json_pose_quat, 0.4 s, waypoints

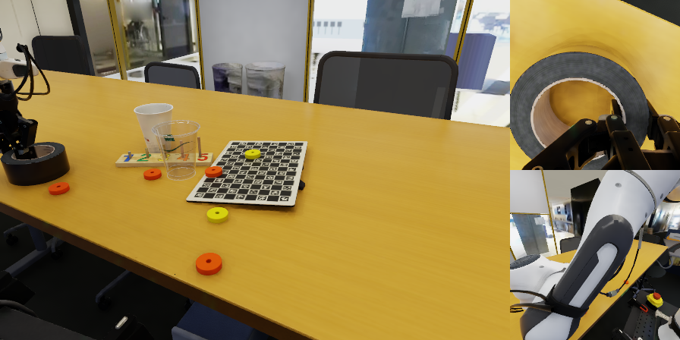R 423 356 32, 0 -1 -100, -24 97 -1, 26. Camera -6 -369 332, 83 34 -44, 37 -93 -1
{"arm": {"position": [0.423, 0.356, 0.032], "rotation": [0.002, -0.123, 0.992, -0.003], "gripper": 0.026}}

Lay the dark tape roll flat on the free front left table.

{"arm": {"position": [0.426, 0.357, 0.031], "rotation": [0.003, -0.122, 0.992, -0.003], "gripper": 0.000}}
